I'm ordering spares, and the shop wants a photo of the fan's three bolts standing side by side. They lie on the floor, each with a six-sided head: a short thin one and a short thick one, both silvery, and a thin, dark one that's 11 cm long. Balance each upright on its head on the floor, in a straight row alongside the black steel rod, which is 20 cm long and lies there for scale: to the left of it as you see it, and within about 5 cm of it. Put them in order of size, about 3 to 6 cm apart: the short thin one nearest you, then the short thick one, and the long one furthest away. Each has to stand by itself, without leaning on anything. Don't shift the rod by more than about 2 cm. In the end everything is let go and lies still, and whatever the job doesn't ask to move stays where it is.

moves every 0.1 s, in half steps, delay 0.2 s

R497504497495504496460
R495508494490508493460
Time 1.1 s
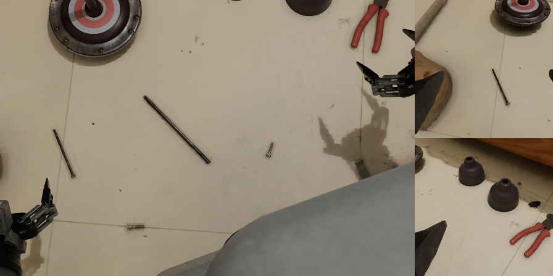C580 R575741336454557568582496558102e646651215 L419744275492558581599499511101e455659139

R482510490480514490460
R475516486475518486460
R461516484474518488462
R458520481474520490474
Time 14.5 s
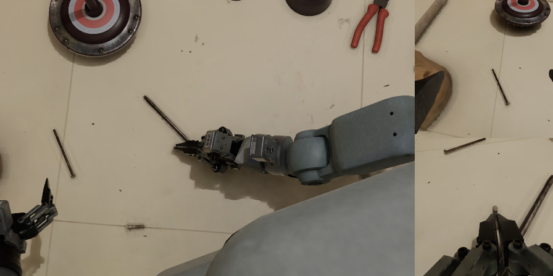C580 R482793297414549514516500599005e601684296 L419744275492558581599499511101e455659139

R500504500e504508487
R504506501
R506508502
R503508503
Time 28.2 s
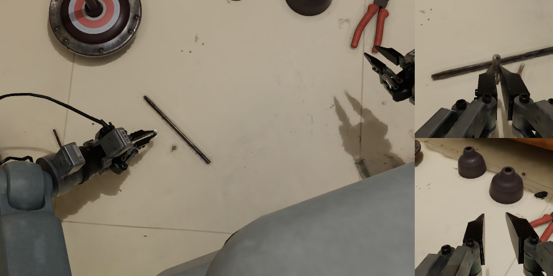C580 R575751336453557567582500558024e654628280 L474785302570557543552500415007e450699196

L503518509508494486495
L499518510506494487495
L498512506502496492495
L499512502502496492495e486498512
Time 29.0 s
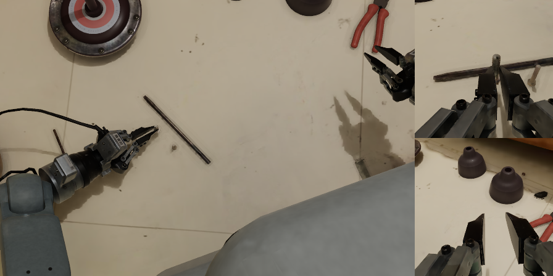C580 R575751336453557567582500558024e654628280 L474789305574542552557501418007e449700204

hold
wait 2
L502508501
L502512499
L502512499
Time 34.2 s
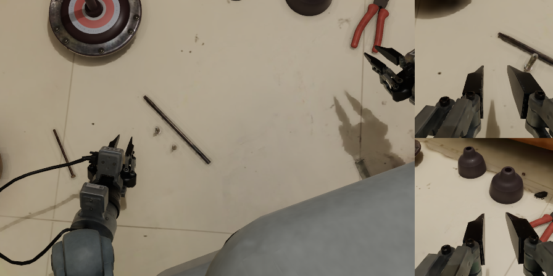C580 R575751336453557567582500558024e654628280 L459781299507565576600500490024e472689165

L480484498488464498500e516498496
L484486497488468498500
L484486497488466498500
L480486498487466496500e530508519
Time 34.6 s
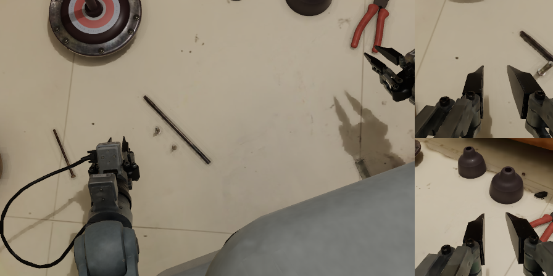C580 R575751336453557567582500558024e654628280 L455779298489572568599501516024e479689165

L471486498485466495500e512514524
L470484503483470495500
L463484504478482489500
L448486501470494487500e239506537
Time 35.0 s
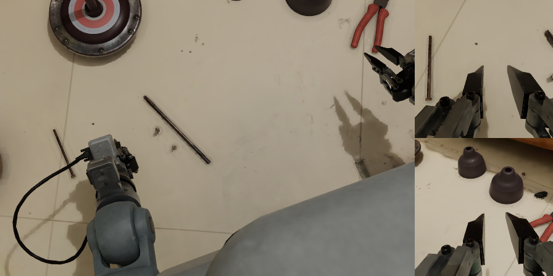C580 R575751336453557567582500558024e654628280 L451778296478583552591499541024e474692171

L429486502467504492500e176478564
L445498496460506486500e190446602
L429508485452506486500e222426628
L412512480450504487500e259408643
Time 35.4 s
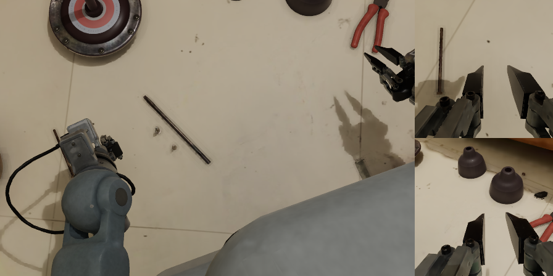C580 R575751336453557567582500558024e654628280 L444777298487592538591496542024e443689183

L405518482450502487500e302398652
L403520490453500490500e345392654
L410524500459500492500e389396655
L432528505467502492500
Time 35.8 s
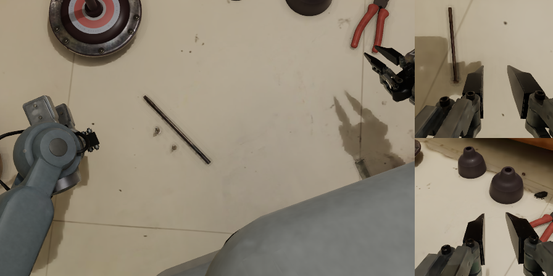C580 R575751336453557567582500558024e654628280 L434781294499599510591497542024e413676203

L451520502480502498500
L458520500484500499500
L482524497483500495500
L472520502484502497500
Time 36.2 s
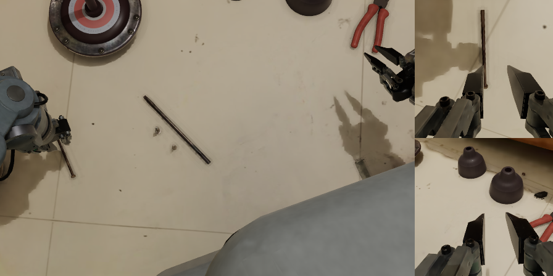C580 R575751336453557567582500558024e654628280 L427785294506600493591498542024e401661227

L472516502486502498500e501442596
L473512500489502501500
L477512501491502502500
L488514498490500497500
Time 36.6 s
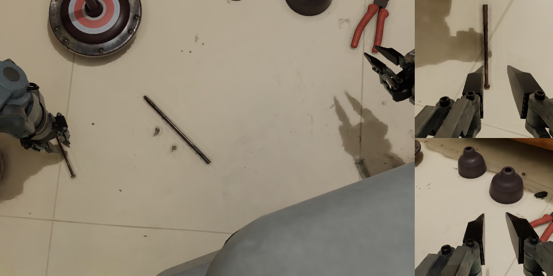C580 R575751336453557567582500558024e654628280 L424789295509598483591499542024e401652245

L485512500490500499500
L479510500491502502500
L482506499
L484502499
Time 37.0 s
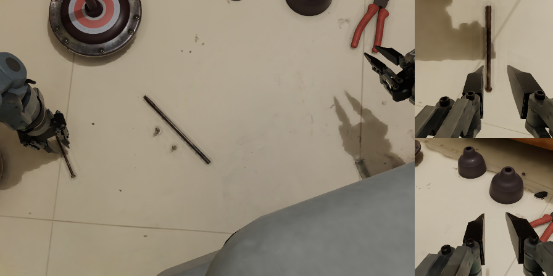C580 R575751336453557567582500558024e654628280 L425791294512597477591498542024e404646257

L494500500
hold
hold
hold
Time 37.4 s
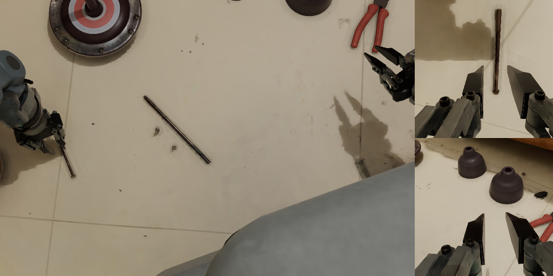C580 R575751336453557567582500558024e654628280 L423792294511597476591500542024e407645261

L502506499
L503510497
L504514493
L504516493500498500500
L506516493e511500514
L506514495e512498516
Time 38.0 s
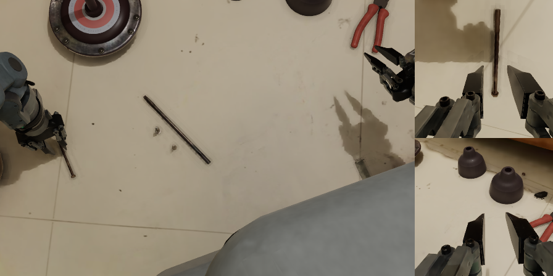C580 R575751336453557567582500558024e654628280 L423794294511597476591500542024e407645262

L499510498
L496508501
L498506499
L501506498
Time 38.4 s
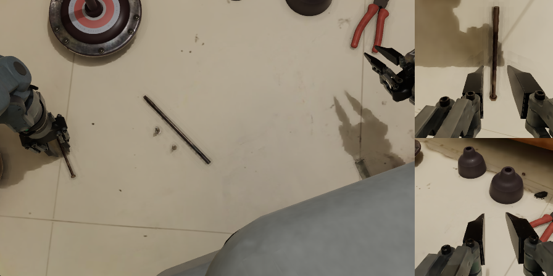C580 R575751336453557567582500558024e654628280 L424796293511597476591500542024e409646263

L501506498
L501506498e507496512
L501506496e509494513
L496504499
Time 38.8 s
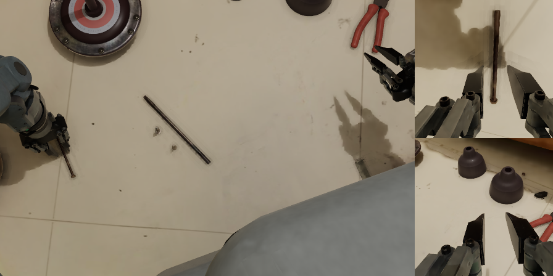C580 R575751336453557567582500558024e654628280 L425797293512596476590499543024e410646264

L496504501
L499504502
L501504498
L501506496
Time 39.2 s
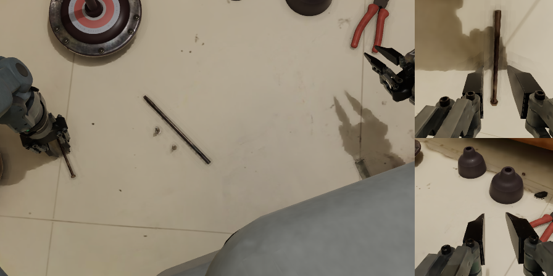C580 R575751336453557567582500558024e654628280 L424797294511597477591500542024e411646265

L500500500
hold
hold
hold
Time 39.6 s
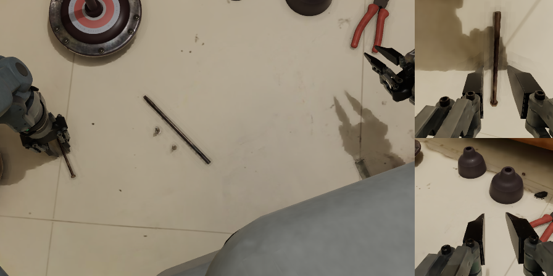C580 R575751336453557567582500558024e654628280 L424797294511597476591500542024e411646265

L500502500500500500476
L500502500500500500476
L500502500500500500485
hold
hold
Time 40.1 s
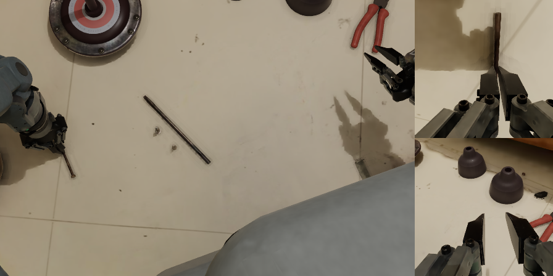C580 R575751336453557567582500558024e654628280 L424797294511597476591500542004e410645265

hold
L502482499504502501497
L504464501507504504497
L513446504519510508497
L524440509528514510497
L541444502529516509497
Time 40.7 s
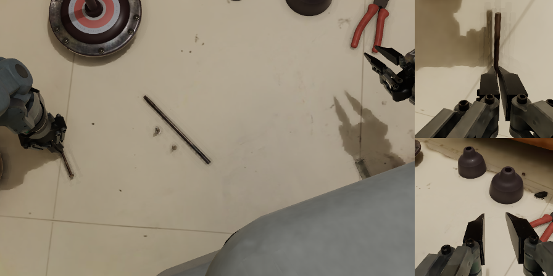C580 R575751336453557567582500558024e654628280 L423792296506599484592501540004e406640263

L547452504529518507497
L548462506529518507497
L546468505531516507497
L548474506532516505497
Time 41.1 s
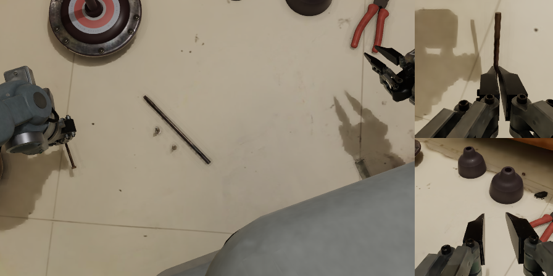C580 R575751336453557567582500558024e654628280 L430782299497599510596500527004e400631256

L548476502530516505497
L547480504530516505497
L549486504530516505497e494524477
L545490503530516503497e496532478
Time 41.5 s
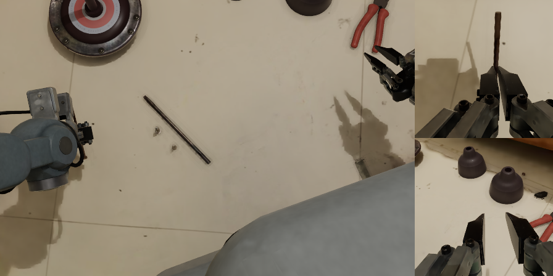C580 R575751336453557567582500558024e654628280 L439777303495594534599500515004e398632253

L547490504531514501497
L544492505531514501497
L545498503529514500497
L543500504531514501497
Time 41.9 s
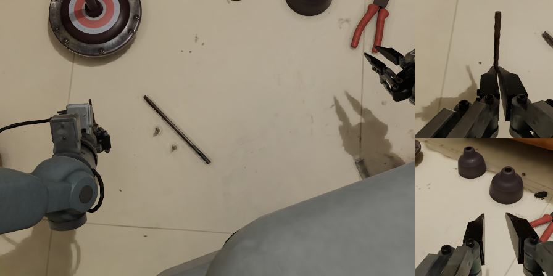C580 R575751336453557567582500558024e654628280 L447774306498584554600499505004e398637251

L538502507531516501497
L534508506529516500497e508560467
L531508509532514499497e506566452
L522510509532510497497
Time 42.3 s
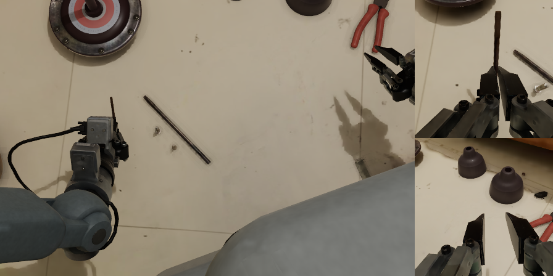C580 R575751336453557567582500558024e654628280 L457773309507569572600499491004e401647251

L524512509532512497497
L526516512533514495497e521568456
L520518510530512497497e519570437
L499516504517504499497
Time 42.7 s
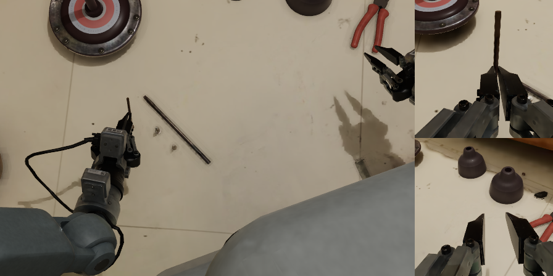C580 R575751336453557567582500558024e654628280 L465774311518549585598499480004e404659244

L496516505515504498497
L507510511518508495497e514554404
L493518504516502496497
L484518504513500498497
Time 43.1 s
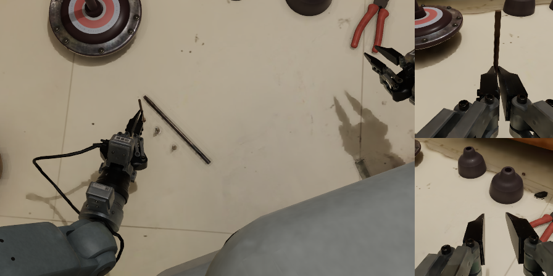C580 R575751336453557567582500558024e654628280 L469776312526536590596499473004e408670231

L488514505511502497497
L486516504511500499497
L486516506511500499497
L486512504507498498497e548536431
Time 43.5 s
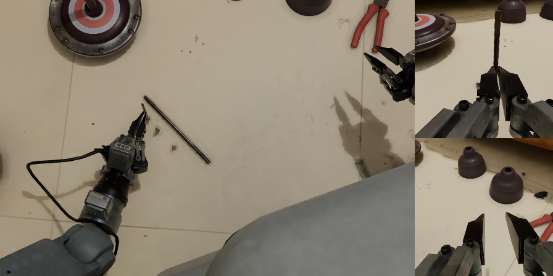C580 R575751336453557567582500558024e654628280 L469779312531526591595500468004e415680212

L477506501502494501498e524516463
L482502503
L495498503
L497498503
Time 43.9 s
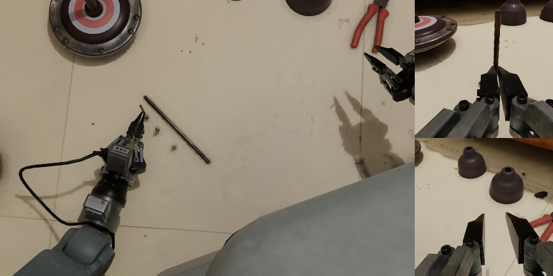C580 R575751336453557567582500558024e654628280 L468781312530525592595500470004e420685204

L497498503
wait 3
L498504501
L498508501
L499510502
L501508502e520514483
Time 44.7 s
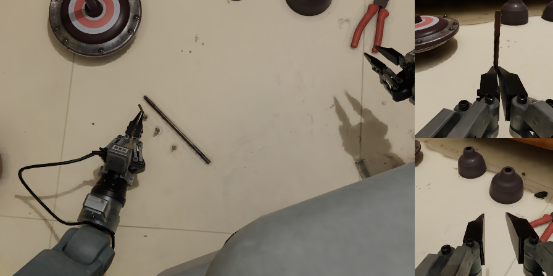C580 R575751336453557567582500558024e654628280 L467781313529525592595500470004e421685204

L500506500e521514477
L494508498
L499508498
L502506499
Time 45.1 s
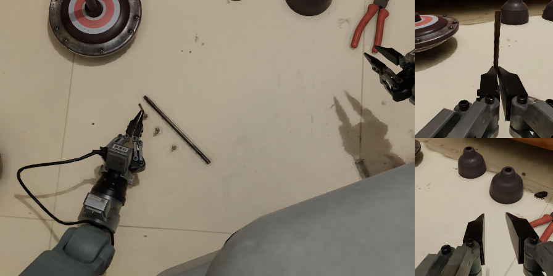C580 R575751336453557567582500558024e654628280 L467782313529525593595500470004e424687202

L504504499e518510482
L502504499e521510479
L499506498
L499508498
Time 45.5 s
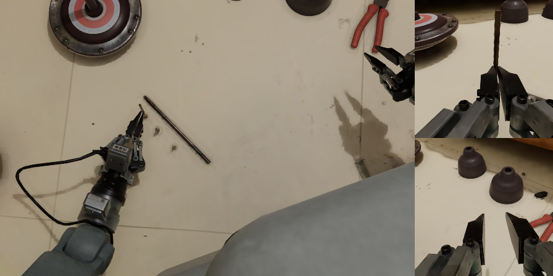C580 R575751336453557567582500558024e654628280 L467783313529524592595500470004e425688201

L502504499
L502504499e522510483
L502506499e525512480
L499508498
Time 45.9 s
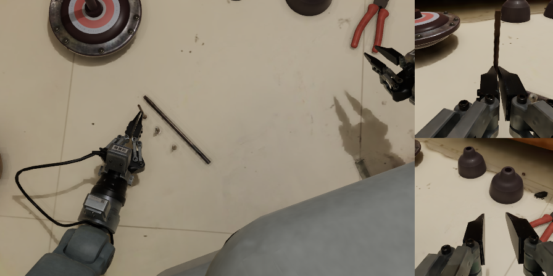C580 R575751336453557567582500558024e654628280 L467783313530524592595500469004e427689199

L497508497
L499510496
L500510494e522510483
L500500500500500500498
